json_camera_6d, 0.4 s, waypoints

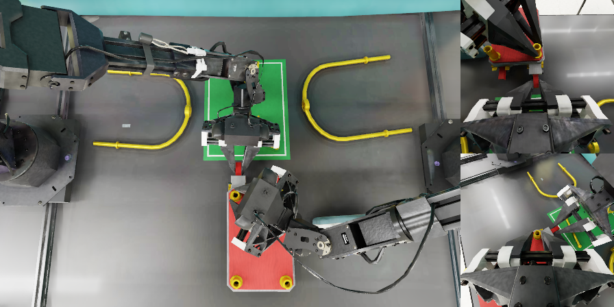R 13 82 591, -64 -23 74, 49 -86 16, 16. L 18 31 648, -3 89 46, -100 -4 1, 11. Camera 680, -4 -23 -97
{"right": {"position": [0.013, 0.082, 0.591], "rotation": [-0.594, -0.462, -0.658, 0.491, -0.857, 0.158], "gripper": 0.016}, "left": {"position": [0.018, 0.031, 0.648], "rotation": [-0.029, 0.463, -0.886, -0.999, -0.041, 0.011], "gripper": 0.011}}

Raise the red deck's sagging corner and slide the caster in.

{"right": {"position": [0.013, 0.082, 0.591], "rotation": [-0.588, -0.461, -0.665, 0.492, -0.856, 0.158], "gripper": 0.000}, "left": {"position": [0.018, 0.046, 0.644], "rotation": [-0.023, 0.456, -0.890, -1.000, -0.029, 0.011], "gripper": 0.000}}
